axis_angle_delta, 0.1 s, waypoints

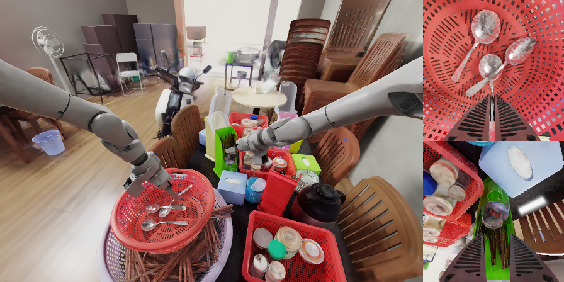R 730 -76 211, 61 40 -68, -54 84 1, 53. L 480 170 158, 10 -36 -93, 75 64 -16, 7. Base. Camera 53 25 746, 81 1 -58, 1 -100 1

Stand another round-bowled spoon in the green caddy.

right position: -0.7 -0.4 0.9; rotation: -0.41 -0.87 0.26 0.5; gripper: 5.5
left position: -0.2 0.0 0.1; rotation: -0.82 -0.54 0.20 2.3; gripper: 0.0
base: 0.0 0.0 0.0
